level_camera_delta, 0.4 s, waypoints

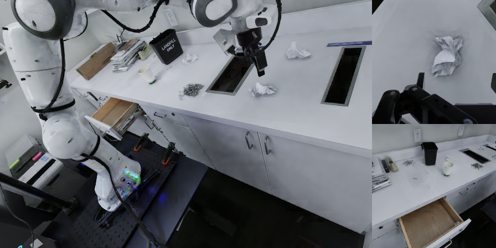R 97 420 601, 2 100 0, -14 0 99, 88. Camera 540, -29 66 69, 92 40 0

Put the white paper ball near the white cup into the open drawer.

R510594496499497502500
